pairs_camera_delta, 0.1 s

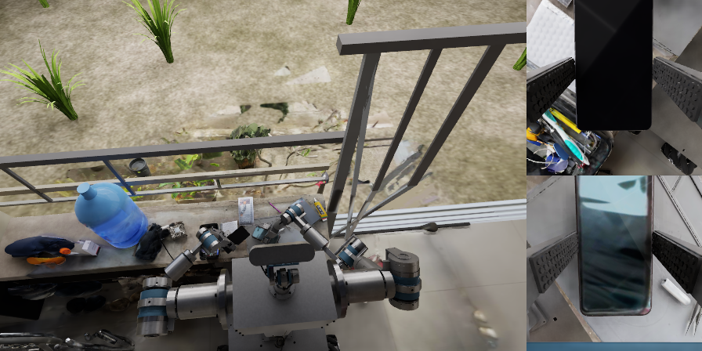R 14 345 1626, -25 40 88, 43 -77 48, 73. L -171 364 1570, 27 31 91, 68 61 -41, 76. Camera 1602, -2 -53 -85

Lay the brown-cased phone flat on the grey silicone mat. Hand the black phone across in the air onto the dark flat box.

R: position x=-2 y=+0 z=+0 rotation rx=+0.0 ry=-0.1 rz=-0.2 grip=-41 | L: grip=-40
